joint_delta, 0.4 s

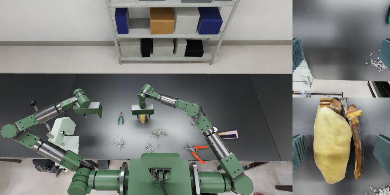R joints 13 119 -30 -40 126 77 58, 463 95 34, 0 0 -100, 6 -100 0, 77. L joints -56 39 40 -118 -122 83 -55, 391 420 182, 0 1 -100, 4 -100 -1, 86. Camera -89 38 1206, 52 3 -85, 2 -100 -2

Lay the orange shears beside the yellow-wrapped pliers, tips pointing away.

R590410568346493517520495
